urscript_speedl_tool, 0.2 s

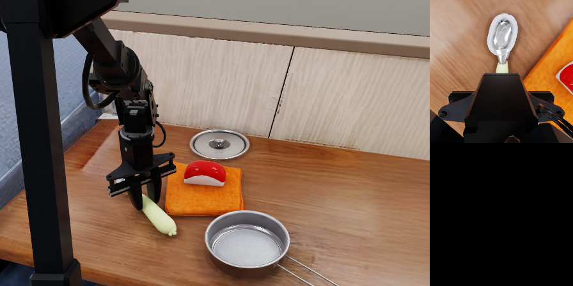R -99 397 530, 0 100 1, 81 -1 58, 19. Camera 419, 0 50 87, 100 0 0

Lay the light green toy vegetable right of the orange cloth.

speedl(in_tool([0.000, 0.000, 0.000, 0.00, 0.00, 0.00]), a=5)
rq_move(199)
